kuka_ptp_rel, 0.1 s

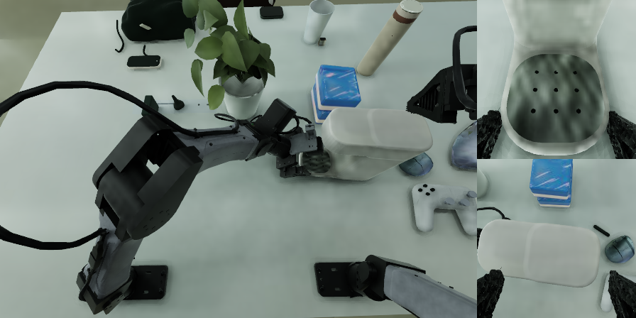R joints -14 77 99 -84 -8 -12, 276 -322 300, 47 3 -88, 1 -100 -3, 93. L joints -46 135 90 -4 39 35, 307 -197 17, -10 -80 -58, -99 12 1, 93. Camera 84 0 550, 39 0 -92, -2 -100 -1

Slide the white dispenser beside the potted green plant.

R: GRIP(93.5)
L: PTP_REL {A1 -0.03, A2 0.00, A3 -0.07, A4 0.06, A5 -0.04, A6 -0.01}
L: GRIP(94.0)
